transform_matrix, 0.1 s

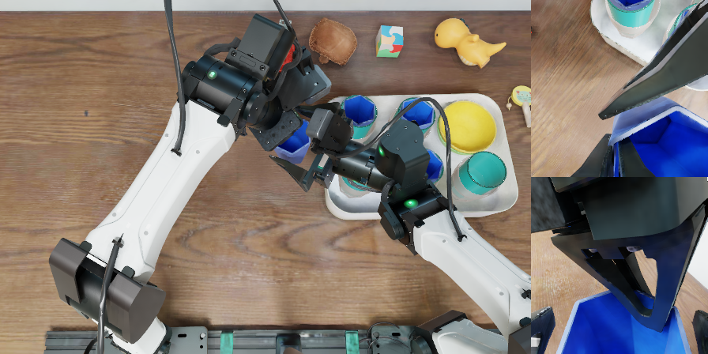R 325 7 256, 46 87 -18, 89 -44 16, 87. L 351 16 255, 27 -36 -89, -83 -55 -3, 5. Camera 35 51 906, 32 -1 -95, -1 -100 1
right matrix: -0.060 0.886 0.460 0.325 0.230 -0.436 0.870 0.007 0.971 0.158 -0.178 0.256; gripper: 0.087
left matrix: 0.487 -0.832 0.267 0.351 -0.750 -0.555 -0.360 0.016 0.448 -0.025 -0.894 0.255; gripper: 0.005

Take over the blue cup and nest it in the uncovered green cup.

right matrix: -0.037 0.882 0.470 0.326 0.229 -0.450 0.863 0.006 0.973 0.140 -0.185 0.253
left matrix: 0.487 -0.831 0.267 0.351 -0.749 -0.555 -0.361 0.016 0.448 -0.024 -0.894 0.255; gripper: 0.000
